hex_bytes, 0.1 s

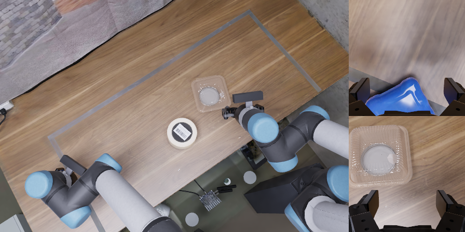R 228 1087 360, -6 87 50, 99 -1 14, 65. L -343 1184 107, 13 98 12, 84 -5 -55, 85. Camera 1252, 0 96 29, 100 0 0

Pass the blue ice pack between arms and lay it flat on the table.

8008008008008008003C06748267DE83977A74A005
